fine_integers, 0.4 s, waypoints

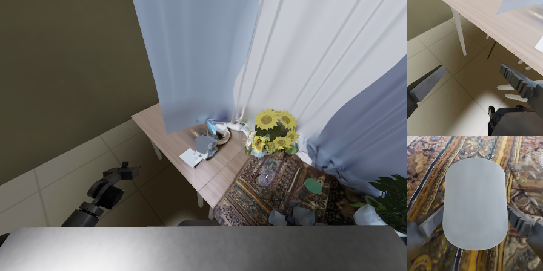R 223 -394 35, 34 52 -78, 86 -50 4, 68. L 493 425 113, 72 0 -70, 2 -100 2, 78. Base. Camera 81 1 870, 66 -1 -75, -1 -100 0
22296,-39360,3511,-23478,-13698,-8479,6819,49292,42456,11344,28820,451,12173,7760,0,0,0

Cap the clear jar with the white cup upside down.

22854,-39063,6030,-23457,-13693,-8657,2718,49290,42458,11343,28822,463,12174,7747,0,0,2
